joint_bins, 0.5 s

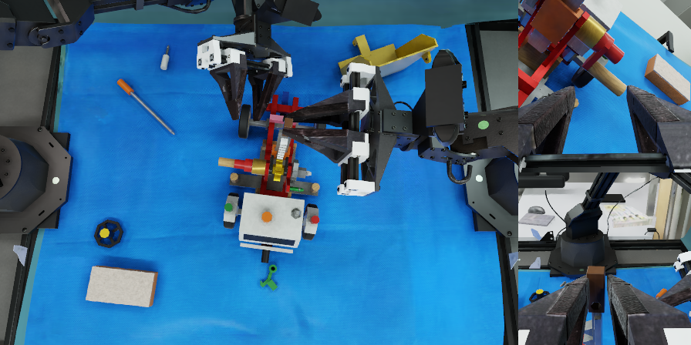R joints 0 -10 49 6 -41 -6, 14 -24 262, 7 100 3, 100 -7 2, 11. L joints 32 40 -17 -61 110 82, 77 33 150, -96 -3 -28, -21 76 62, 38. Camera -136 20 657, 23 -1 -97, 1 -100 1

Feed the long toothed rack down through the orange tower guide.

128 141 134 126 109 127 0 142 105 164 140 112 77 154
